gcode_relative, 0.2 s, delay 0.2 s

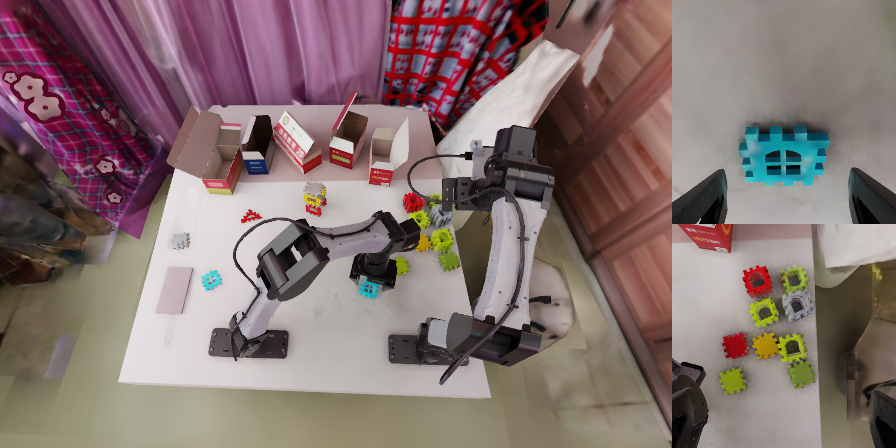R 278 -272 294, 44 1 -90, 2 -100 0, 98. L 163 -83 31, -21 4 -98, -21 -98 1, 69. Camera -140 3 944, 47 1 -88, 4 -100 0

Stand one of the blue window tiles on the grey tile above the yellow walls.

T1 G91 G1 X0.0 Y0.0 Z0.0 A0.0 B0.0 C0.0 S98.2
T2 G91 G1 X0.1 Y-0.5 Z-3.7 A-0.1 B-0.1 C0.0 S69.8
